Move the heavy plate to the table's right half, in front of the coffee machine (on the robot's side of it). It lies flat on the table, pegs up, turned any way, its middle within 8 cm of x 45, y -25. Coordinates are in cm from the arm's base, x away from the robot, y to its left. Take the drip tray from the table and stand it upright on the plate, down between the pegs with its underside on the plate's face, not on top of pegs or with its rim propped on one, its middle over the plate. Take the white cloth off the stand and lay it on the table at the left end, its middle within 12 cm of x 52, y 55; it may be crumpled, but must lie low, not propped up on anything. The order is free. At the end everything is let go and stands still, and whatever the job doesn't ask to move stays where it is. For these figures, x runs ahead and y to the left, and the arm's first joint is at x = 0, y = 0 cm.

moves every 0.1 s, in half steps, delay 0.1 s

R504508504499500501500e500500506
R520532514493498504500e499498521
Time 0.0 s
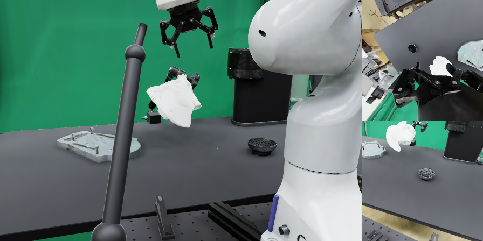C515 R512517478529593521404529502083e550420366

R543564530485496510500e499496547
R572602547479492519500e500496575
R600634555474492525500e505498602
R625660554474492530500e512502620
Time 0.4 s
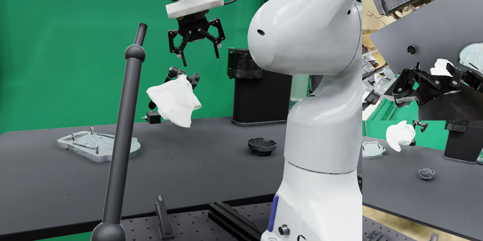C515 R520528483523596514403523498083e550420373

R642672546475494532500e521508631
R655674533481496531500e528516632
R660668516485498527500e535522628
R656654500490498521500e537526614
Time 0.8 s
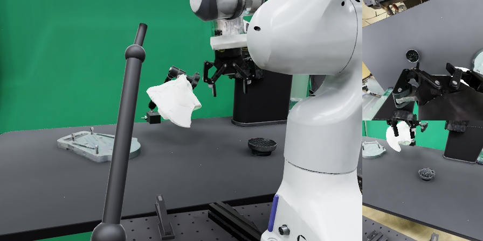C515 R544555487508600502400508496083e554421390

R640632488496500516500e538528596
R614604482500500511500e537526574
R575570486500500508500e528518549
R534534494503498506500e515510525
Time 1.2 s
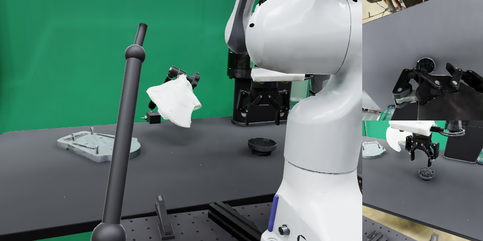C515 R566574484501600498400501497083e559425403

R509510503
R499498507
R500494506
R499494504
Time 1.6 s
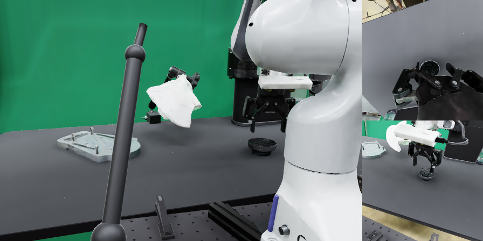C515 R566575484500600499400500497083e560426406

R500496503
hold
hold
R500496497
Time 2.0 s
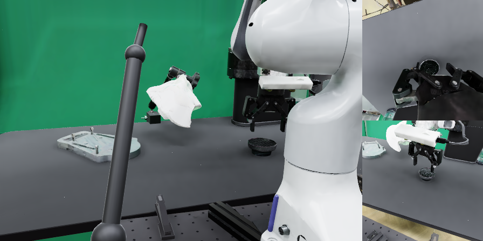C515 R566575485500600500400500496083e560425406

R500496497
R500496497
hold
hold
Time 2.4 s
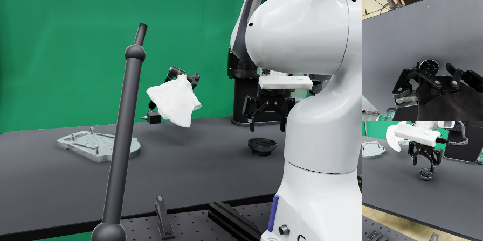C515 R566575484500600500400500496083e560425405

hold
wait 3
R501514501
R501528501
R503548503
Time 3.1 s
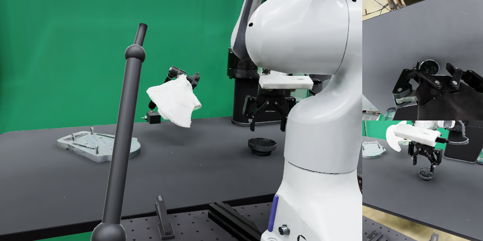C515 R566575484500600501400500496083e560426406

R501568504
R503582506
R504586507
R506570508
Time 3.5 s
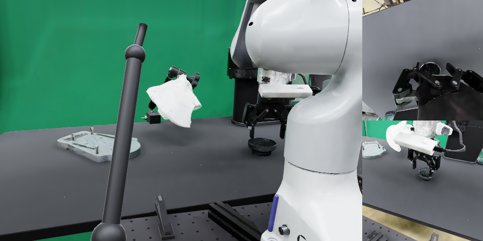C515 R566583483499600501400499496083e561428411

R507558521
R509546531
R510534532
R508528535
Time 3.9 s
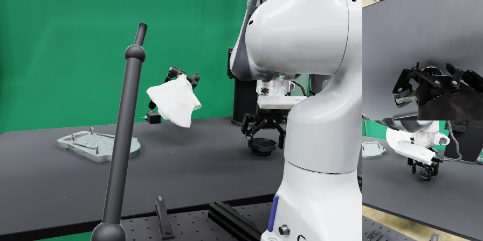C515 R566588484499600501400499496083e562431417

R508524535
R508520535
R508520530
R506520528
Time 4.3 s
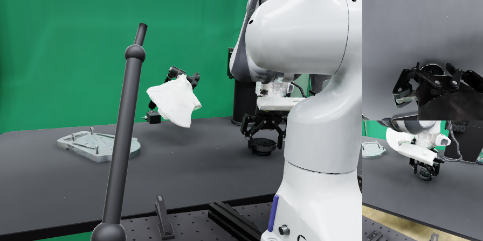C515 R566589487499600501400499497083e563433419

R506518528
R505518530
R505518527
R505518521494498497500
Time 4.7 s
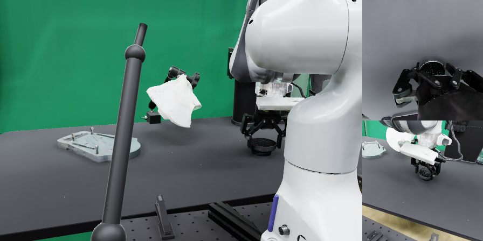C515 R566590490499600502400499497083e563434420

R505518515494498497500
R504516510494498497500
R504516507494498497500
R504514507494498497500
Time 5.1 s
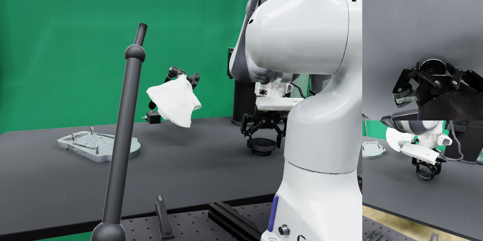C515 R566590491499600502400499497083e563434421

R504514507494498497500
R504514507494500497500
R503510506
R500506503
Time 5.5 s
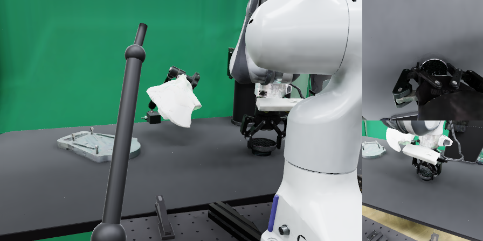C515 R567592491499600500400499495083e563435422

hold
hold
hold
hold
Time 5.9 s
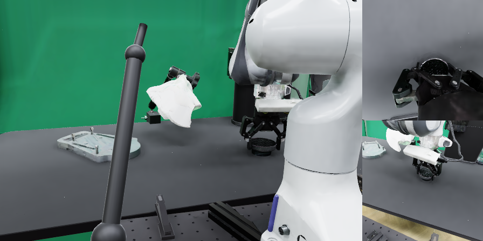C515 R566592492500600500400500496083e563436424

hold
hold
hold
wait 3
R499496499500498500460
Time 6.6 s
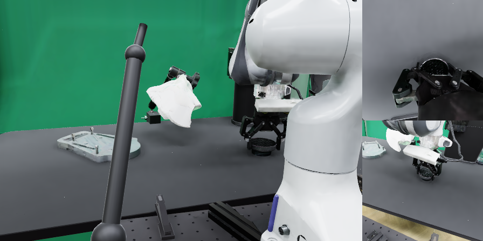C515 R567592492500600500400500496083e563436424

R499496499500498500460
R500498497500500500460
R500498497500500500460
R500498497500500500460
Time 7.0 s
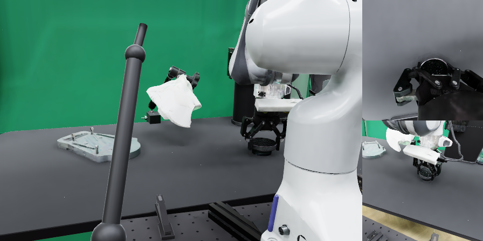C515 R567592492500600499400500496078e563436423

R500498497500500500460
R499498499
R499500499
R500500497
hold
R499482499
R496466499
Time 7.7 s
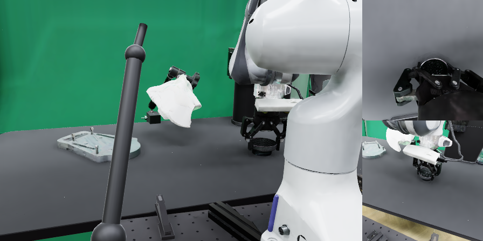C515 R566592491500600499400500496078e562435422

R487426493
R476390488
R454392475503504500490
R434408464503508500490
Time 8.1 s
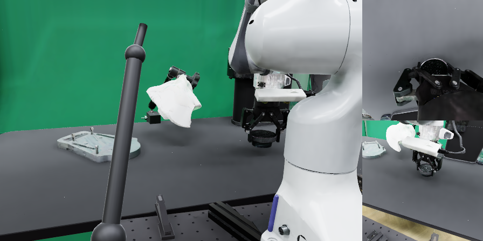C515 R565580491501600499400501496078e561430415

R441442463501508501490
R434472459500508503490
R431490459500510503490
R421500458500512503490
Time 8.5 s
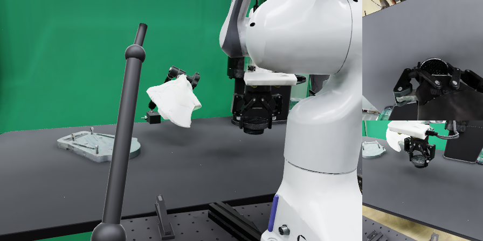C515 R554573484501600499400501500078e557425404

R416502458500512503490
R412500459503512503490
R412498462503514503490
R410498466506514503490
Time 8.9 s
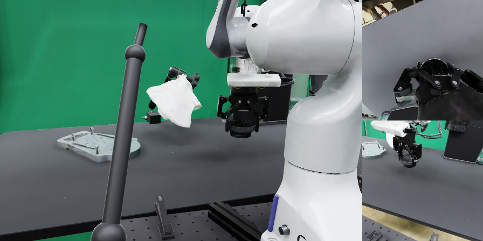C515 R543573478501600497400501504078e554424401

R409498470506514503490
R408500478506514503490
R406500482506514503490
R405502489506514503490
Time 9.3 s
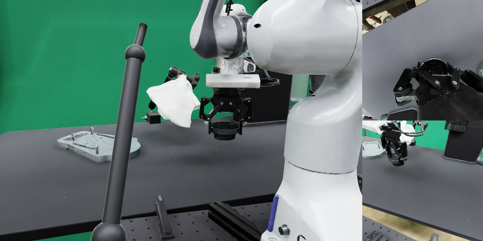C515 R530573472502600498401502510078e551423398

R404502493506514503490
R402504500504514504490
R401504510504512504490
R399506522504512504490
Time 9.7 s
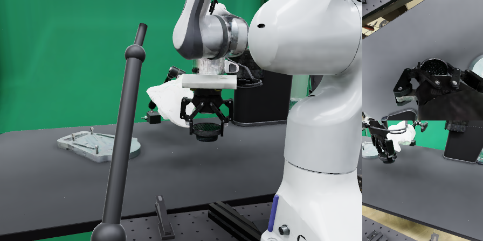C515 R516573469501600498401502517078e548423398

R394510529503512503490
R395514534501512504490
R392518537500512503490
R393520541497512503490
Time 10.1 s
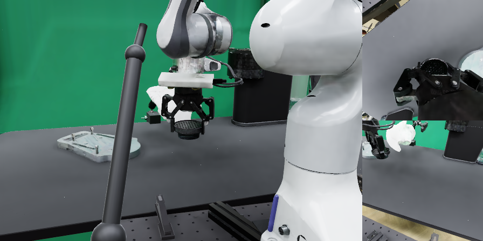C515 R503572470501600501403500522078e545424400

R393520544497512503490
R393520547496512501490
R395520549496512501490
R393522550496512501490
